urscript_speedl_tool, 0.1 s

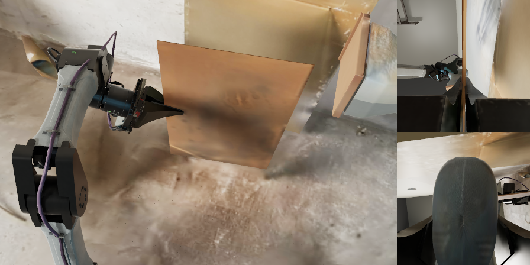R 315 513 299, -43 5 90, -8 99 -9, 63. L -45 774 403, 93 34 -16, 17 -3 98, 2. Camera 1029, 0 91 42, 100 0 0

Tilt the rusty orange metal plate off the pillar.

speedl(in_tool([0.011, 0.013, 0.002, -0.03, -0.01, 0.04]), a=5) # right
rq_move(192) # right
speedl(in_tool([0.000, 0.000, 0.000, 0.00, 0.00, 0.00]), a=5) # left
rq_move(254) # left
